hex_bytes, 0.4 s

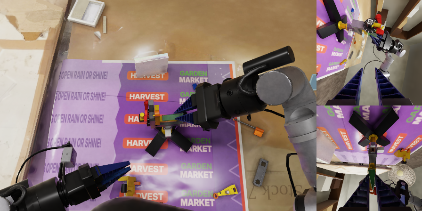R 56 680 220, -65 76 2, 6 7 -100, 15. L -79 653 79, 87 16 46, 3 -96 27, 32. Camera 862, 0 94 34, 100 0 0

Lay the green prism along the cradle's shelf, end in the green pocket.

7F880984779B7D685FFFF800800800800800800AFB
